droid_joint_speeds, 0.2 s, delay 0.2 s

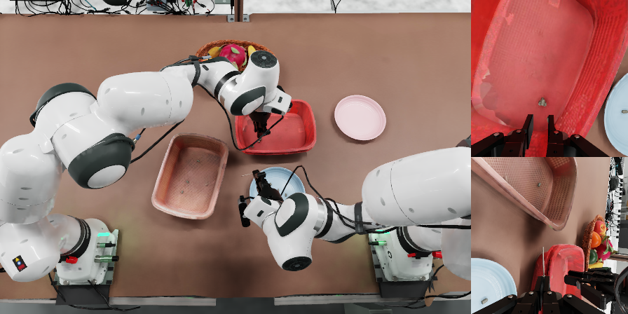R joints 72 8 14 -142 -86 127 53, 190 -46 136, 79 21 -58, 55 15 82, 4. L joints -56 39 -1 -89 -7 126 15, 364 -63 90, -12 -4 -99, -93 -36 12, 22. Camera -89 23 1049, 35 0 -94, -1 -100 0

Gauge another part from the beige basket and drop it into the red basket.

[0.00, 0.00, 0.00, 0.00, 0.00, 0.00, 0.00, 1.00, -0.08, -0.37, 0.06, -0.61, 0.00, 0.23, -0.35, 0.77]
